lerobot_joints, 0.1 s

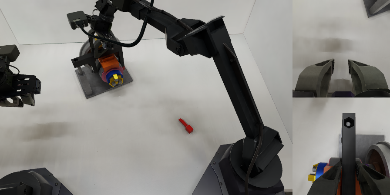R joints 32 46 -42 26 80 -80, 440 96 203, -15 44 -88, 95 32 0, 20. L joints 2 -21 46 0 56 2, 258 298 206, 16 1 -99, -2 -100 -1, 27. Camera -119 -3 715, 56 -8 -83, -15 -99 -1
{"right_j1.pos": 32.0, "right_j2.pos": 46.4, "right_j3.pos": -42.2, "right_j4.pos": 25.9, "right_j5.pos": 80.1, "right_j6.pos": -79.8, "right_grip.pos": 29, "left_j1.pos": 2.3, "left_j2.pos": -20.8, "left_j3.pos": 45.6, "left_j4.pos": -0.3, "left_j5.pos": 55.6, "left_j6.pos": 2.3, "left_grip.pos": 40}

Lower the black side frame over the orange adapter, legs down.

{"right_j1.pos": 32.1, "right_j2.pos": 46.7, "right_j3.pos": -40.4, "right_j4.pos": 25.8, "right_j5.pos": 78.4, "right_j6.pos": -79.7, "right_grip.pos": 0, "left_j1.pos": 2.3, "left_j2.pos": -20.8, "left_j3.pos": 45.6, "left_j4.pos": -0.3, "left_j5.pos": 55.6, "left_j6.pos": 2.3, "left_grip.pos": 41}
